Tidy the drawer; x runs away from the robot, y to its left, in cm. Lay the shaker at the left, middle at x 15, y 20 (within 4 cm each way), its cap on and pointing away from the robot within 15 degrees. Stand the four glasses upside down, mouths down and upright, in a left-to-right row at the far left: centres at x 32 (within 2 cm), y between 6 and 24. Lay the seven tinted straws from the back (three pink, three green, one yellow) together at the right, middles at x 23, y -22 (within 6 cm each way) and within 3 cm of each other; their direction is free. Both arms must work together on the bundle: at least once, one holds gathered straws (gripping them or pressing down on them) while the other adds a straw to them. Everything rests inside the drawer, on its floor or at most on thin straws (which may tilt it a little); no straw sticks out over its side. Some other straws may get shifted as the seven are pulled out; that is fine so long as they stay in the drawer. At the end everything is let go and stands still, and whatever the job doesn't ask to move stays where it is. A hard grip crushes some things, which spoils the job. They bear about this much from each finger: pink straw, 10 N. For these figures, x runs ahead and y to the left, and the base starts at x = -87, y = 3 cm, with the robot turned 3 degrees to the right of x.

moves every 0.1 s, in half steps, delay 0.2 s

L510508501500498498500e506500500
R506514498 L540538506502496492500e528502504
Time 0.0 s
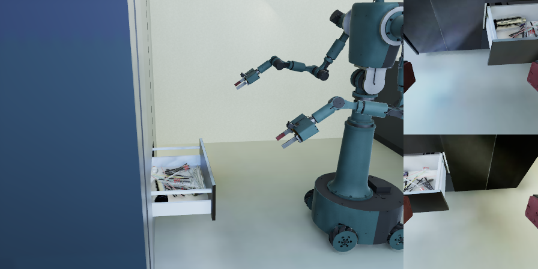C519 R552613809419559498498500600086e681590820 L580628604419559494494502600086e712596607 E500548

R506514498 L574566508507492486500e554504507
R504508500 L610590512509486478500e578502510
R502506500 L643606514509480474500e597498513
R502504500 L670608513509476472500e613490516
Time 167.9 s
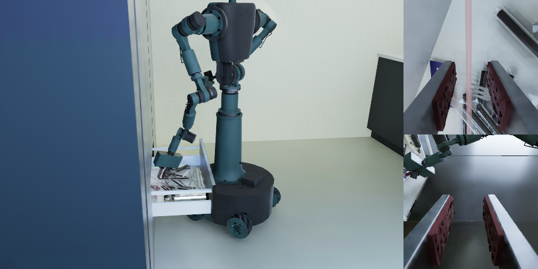C519 R491622810468501405501400499021e556587829 L439718699461592495576535555019e491594664 E500549

L496506501
L496506501
L497504500
L497504500
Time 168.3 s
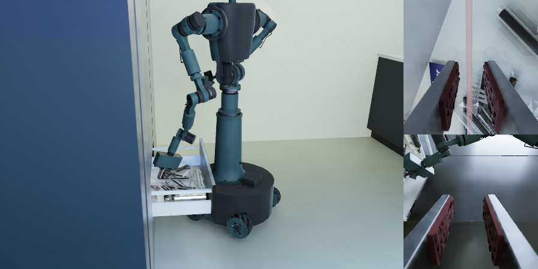C519 R491622810468501405501400499021e556587829 L439719699460592495575536555017e490595665 E500549

L497506500498500501500
L496506501
L496506501
L494506499498500501500
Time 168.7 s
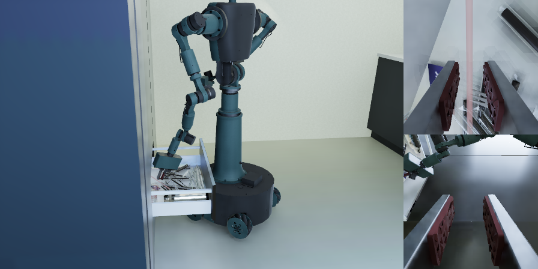C519 R491622810468501405501400499021e556587829 L438720699460591494575537555017e489595666 E500549

L496504501
L497504502
L498506501
L497506500
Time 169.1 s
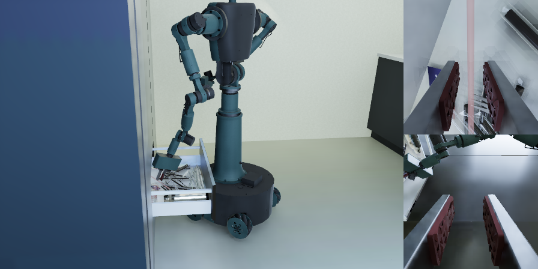C519 R491622810468501405501400499021e556587829 L437721699460591493575537555017e488595668 E500549

L496506501
L497506500
L496506501
L497506500
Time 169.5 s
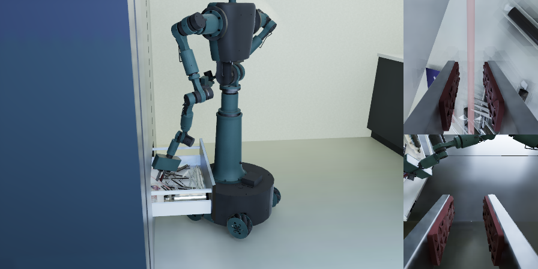C519 R491622810468501405501400499021e556587829 L437723699460591493575537555017e487596669 E500549

L497506500
L497506500
hold
hold
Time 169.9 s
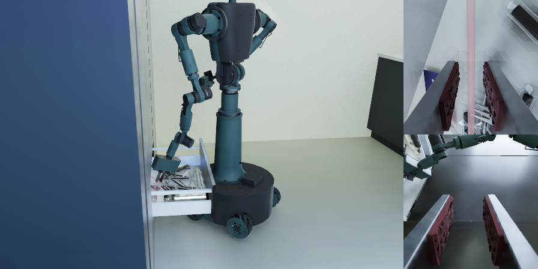C519 R491622810468501405501400499021e556587829 L436724699460591493575537555017e486596670 E500549

hold
hold
L500500500500500500489
L500500500501500502489
hold
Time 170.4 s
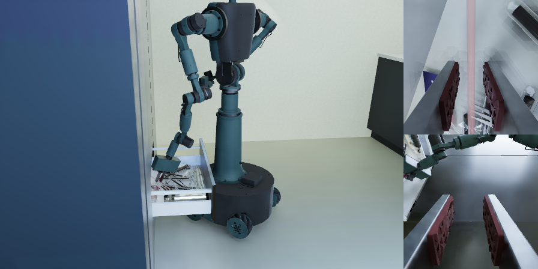C519 R491622810468501405501400499021e556587829 L436724699460591493575537555008e485596670 E500549

hold
hold
hold
hold
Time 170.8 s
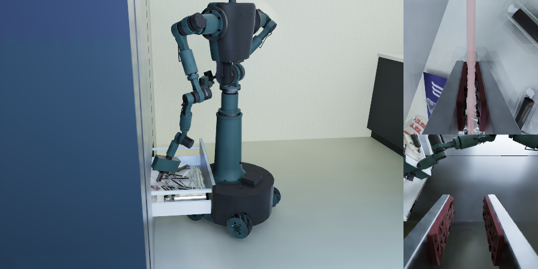C519 R491622810468501405501400499021e556587829 L436724699459591494575538555005e486596670 E500549

hold
L504496502503504500500
L508492504506508501500
L523480508515522504500
L534470513526534509500
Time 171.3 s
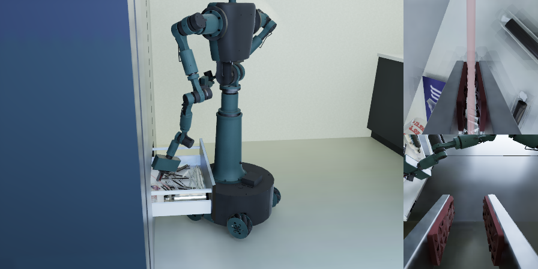C519 R491622810468501405501400499021e556587829 L436723701458591498576536554005e487595666 E500549

L539460521525540511500
L535450536523540515500
L518444556518528512500
L500440573510520507500
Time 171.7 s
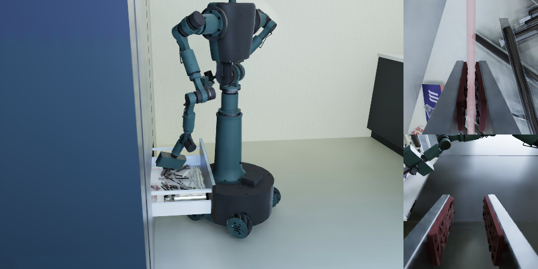C519 R491622810467501405501400499021e556587829 L444714707454585527585534539005e489591654 E500549

L492454562505506504500
L491470546
L497486524
L500496503
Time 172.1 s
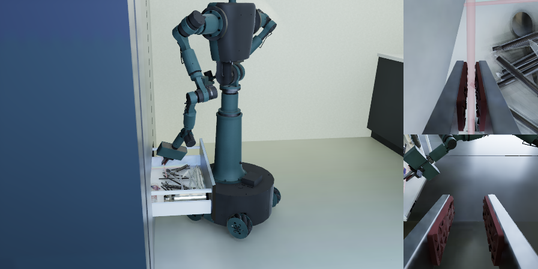C519 R491622810468501405501400499021e556587829 L442704720453581534587537533005e491590650 E500549

hold
hold
hold
hold
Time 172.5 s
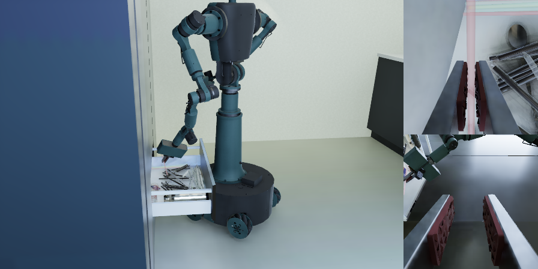C519 R491622810468501405501400499021e556587829 L442703721453581535587536534005e492590651 E500549

hold
L502500506501490492500
L504498512504482485500
L507498524509460471500
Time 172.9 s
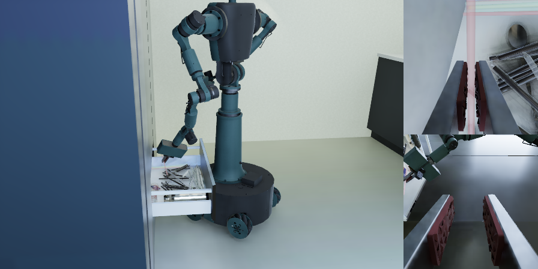C519 R491622810468501405501400499021e556587829 L441703721454582533587535536005e493590652 E500549

L509498533512442462500
L511500544521428453500
L509502550527422452500
L507506551530420449500
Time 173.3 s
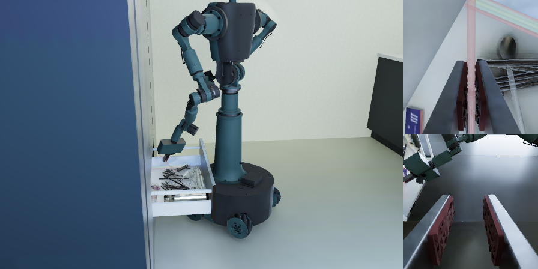C519 R491622810468501405501400499021e556587829 L444704726466590525570507571005e493592657 E500549

L506508554533420450500
L505516553533428453500
L500524552532438455500
L494544551524456468500
